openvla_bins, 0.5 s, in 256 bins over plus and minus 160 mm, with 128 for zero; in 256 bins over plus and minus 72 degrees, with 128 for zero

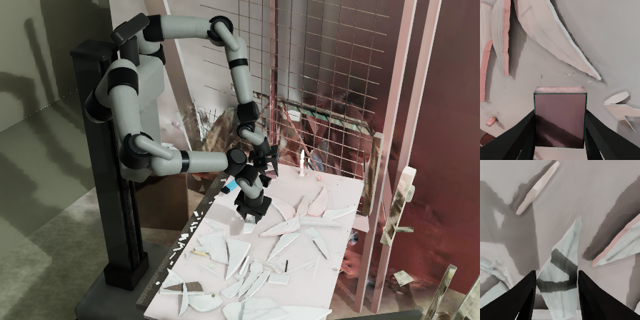R 35 185 1799, -6 68 73, 92 31 -22, 37. L 106 50 1955, 32 86 41, -94 22 26, 39. Camera 1231, 0 -83 -56

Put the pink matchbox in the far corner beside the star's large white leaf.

173 138 107 133 157 143 96 153 129 132 125 123 125 106
